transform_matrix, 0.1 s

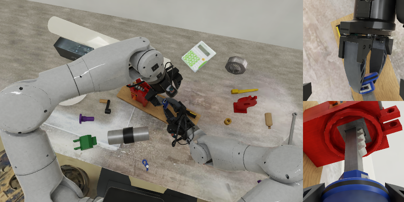R 462 -22 101, 67 73 -17, 34 -10 93, 56. L 444 -17 235, 6 -35 -94, -81 54 -25, 89. Camera 105 -29 965, 38 9 -92, 23 -97 0
right matrix: -0.661 0.343 0.667 0.462 0.680 -0.102 0.726 -0.022 0.317 0.934 -0.166 0.101; gripper: 0.056
left matrix: -0.590 -0.805 0.061 0.444 -0.769 0.537 -0.348 -0.017 0.247 -0.252 -0.935 0.235; gripper: 0.089

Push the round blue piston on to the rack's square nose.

right matrix: -0.661 0.341 0.668 0.469 0.681 -0.101 0.726 0.000 0.315 0.934 -0.166 0.101; gripper: 0.015
left matrix: -0.589 -0.806 0.062 0.444 -0.770 0.536 -0.346 -0.017 0.246 -0.252 -0.936 0.235; gripper: 0.090
